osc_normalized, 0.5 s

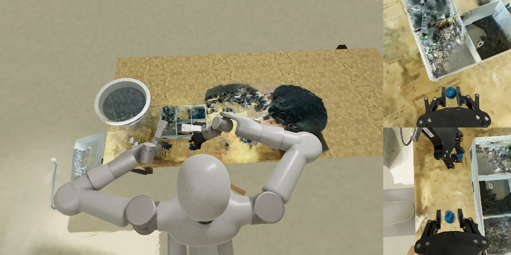R 373 30 65, 1 56 -83, 100 -1 0, 32. L 406 180 18, 54 -19 -82, -33 -94 0, 19. Camera -95 45 1158, 46 -2 -89, -5 -100 -1

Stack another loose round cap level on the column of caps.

[-0.003, -0.109, 0.113, 0.000, 0.000, 0.000, 0.07, 0.003, -0.010, 0.108, 0.004, 0.000, -0.052, 0.81]
